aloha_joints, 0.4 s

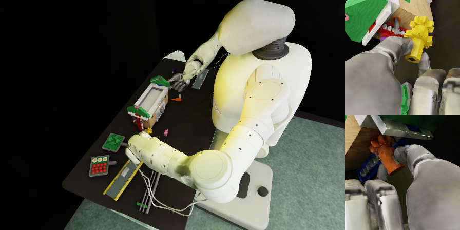R joints 85 -51 -29 97 54 -20 3, 489 -133 97, 68 73 -7, 9 1 100, 19, tips -30 -83 197, -27 -107 197, -15 -76 100, 4 -80 92, 22 -87 79. L joints 70 -69 3 86 -2 10 -40, 454 255 111, 10 -95 -28, 19 30 -94, 15, tips -30 92 191, -31 116 191, -12 79 98, 5 80 91, 24 86 80. Camera 148 690 863, 22 -61 -76, -94 -34 0
[1.213, -1.201, 0.047, 1.506, -0.032, 0.172, -0.690, 0.16, -0.030, 0.092, 0.191, -0.031, 0.116, 0.191, -0.012, 0.079, 0.098, 0.005, 0.080, 0.091, 0.024, 0.086, 0.080, 1.483, -0.889, -0.500, 1.689, 0.934, -0.354, 0.047, 0.20, -0.030, -0.083, 0.197, -0.027, -0.107, 0.197, -0.015, -0.076, 0.100, 0.004, -0.080, 0.092, 0.022, -0.087, 0.079]

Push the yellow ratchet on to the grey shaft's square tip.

[1.373, -1.122, -0.172, 1.385, 0.211, 0.177, -0.690, 0.00, -0.030, 0.092, 0.191, -0.031, 0.116, 0.191, -0.012, 0.079, 0.098, 0.005, 0.080, 0.091, 0.024, 0.086, 0.080, 1.483, -0.889, -0.500, 1.689, 0.934, -0.354, 0.047, 0.05, -0.030, -0.083, 0.197, -0.027, -0.107, 0.197, -0.015, -0.076, 0.100, 0.004, -0.080, 0.092, 0.022, -0.087, 0.079]
